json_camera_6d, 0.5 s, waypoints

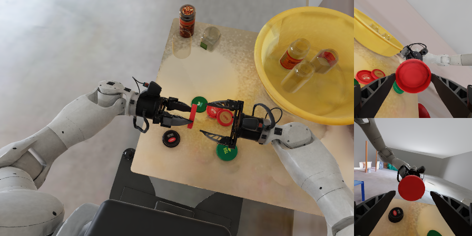R 93 4 730, -98 -21 8, 22 -96 15, 82. L 36 -5 735, 97 22 -5, -15 47 -87, 73. Camera 860, 0 -33 -94
{"right": {"position": [0.093, 0.004, 0.730], "rotation": [-0.043, -0.164, -0.986, 0.218, -0.964, 0.150], "gripper": 0.082}, "left": {"position": [0.036, -0.005, 0.735], "rotation": [0.163, -0.857, -0.488, -0.151, 0.467, -0.871], "gripper": 0.073}}

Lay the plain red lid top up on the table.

{"right": {"position": [0.054, -0.002, 0.733], "rotation": [-0.040, -0.166, -0.985, 0.209, -0.966, 0.155], "gripper": 0.082}, "left": {"position": [0.038, -0.006, 0.732], "rotation": [0.146, -0.863, -0.483, -0.151, 0.463, -0.873], "gripper": 0.062}}
